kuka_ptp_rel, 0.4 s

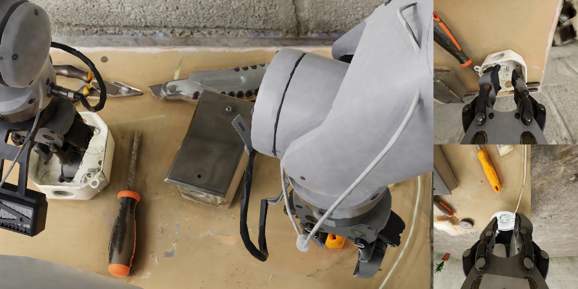R joints 24 -70 -57 -109 99 38 -7, 305 -137 110, 0 0 -100, -25 -97 0, 35. L joints 1 -71 43 -70 141 -25 35, 417 173 31, 0 0 -100, 21 98 0, 21. Camera -4 -180 979, 41 18 -89, 11 -98 -14

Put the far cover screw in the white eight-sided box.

R: GRIP(35.9)
L: PTP_REL {A1 -4.62, A2 -0.58, A3 -1.67, A4 -3.72, A5 -1.40, A6 -3.65, A7 2.58}
L: GRIP(22.1)
